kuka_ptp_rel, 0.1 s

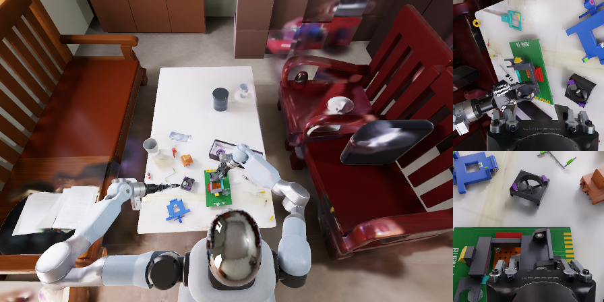R joints 1 73 -37 62 3 -29 -67, 552 53 64, -4 47 -88, 100 8 0, 46. L joints 131 1 -81 -103 68 -40 -22, 432 268 210, 36 -72 -60, 21 69 -69, 62. Camera -90 32 1383, 53 -3 -85, -3 -100 2

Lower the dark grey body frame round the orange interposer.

R: PTP_REL {A1 -0.11, A2 -0.01, A3 0.04, A4 0.02, A5 0.02, A6 0.02, A7 0.03}
R: GRIP(0.8)
L: GRIP(62.5)
